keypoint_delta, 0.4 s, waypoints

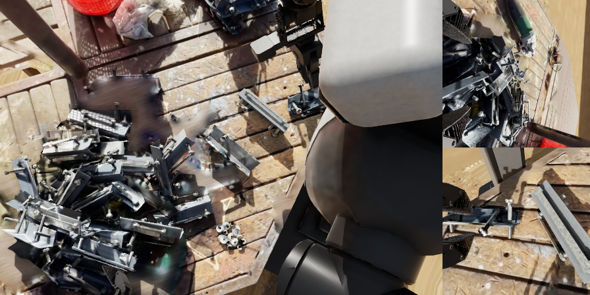R 239 1107 360, 25 89 -39, -37 46 81, 28. L -292 957 -126, -56 58 60, 73 0 69, 92. Camera 1165, 0 99 17, 100 0 0

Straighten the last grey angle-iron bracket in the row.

R507525488499502503502498496
